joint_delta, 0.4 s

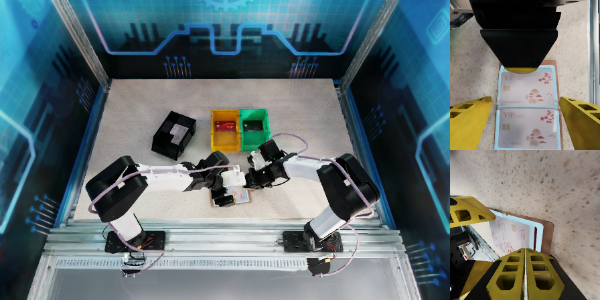R joints 30 92 38 -17 -36 27, 202 -78 22, -6 64 -77, 14 -76 -64, 0. L joints -54 96 45 -6 15 23, 188 -26 35, 10 -58 -81, -99 -14 -2, 91. Camera -172 2 942, 50 0 -87, 0 -100 1

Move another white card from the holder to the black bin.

R504512490486519498500 L502499497496499497499
